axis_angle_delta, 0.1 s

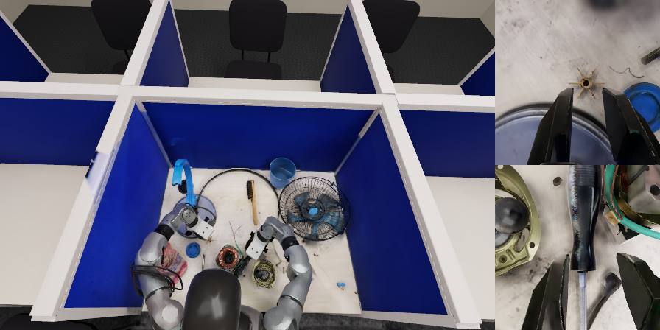R 239 -64 45, -40 38 -83, 52 84 13, 35. L 285 119 59, -26 -40 -88, -85 52 2, 23. Camera 56 -48 1059, 49 2 -87, 7 -100 1

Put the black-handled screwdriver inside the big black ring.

right position: -0.7 0.3 -1.3; rotation: -0.66 0.28 0.69 0.8; gripper: 3.5
left position: 0.0 0.0 0.0; rotation: 0.28 0.94 -0.21 0.1; gripper: 2.4
